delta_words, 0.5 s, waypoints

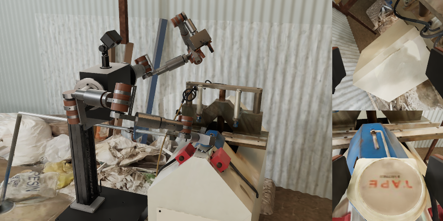R 206 715 1533, 45 41 79, 87 0 -50, 65. L 269 381 2126, 54 81 -23, -75 35 -56, 72. Camera 821, 0 34 94, 100 0 0

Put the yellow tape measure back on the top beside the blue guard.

R left 1 down 5 tipaway 0 close 11 L right 0 tipaway 0
